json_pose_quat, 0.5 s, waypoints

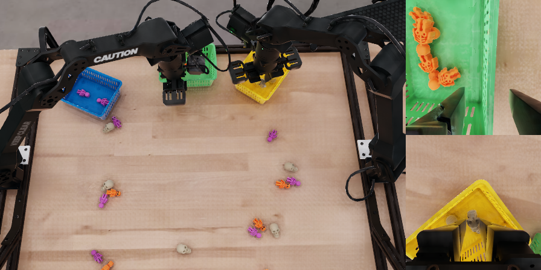R 251 -181 45, 0 -1 -100, -25 97 -1, 18. L 250 43 54, 14 -6 -99, -99 -4 -14, 31. Camera -271 -28 1006, 36 0 -93, -2 -100 -1
{"right": {"position": [0.251, -0.181, 0.045], "rotation": [0.002, 0.125, -0.992, 0.004], "gripper": 0.018}, "left": {"position": [0.250, 0.043, 0.054], "rotation": [0.027, -0.716, 0.694, -0.072], "gripper": 0.031}}

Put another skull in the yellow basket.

{"right": {"position": [0.251, -0.181, 0.042], "rotation": [0.003, 0.125, -0.992, 0.004], "gripper": 0.000}, "left": {"position": [0.250, 0.043, 0.050], "rotation": [0.028, -0.715, 0.695, -0.070], "gripper": 0.026}}
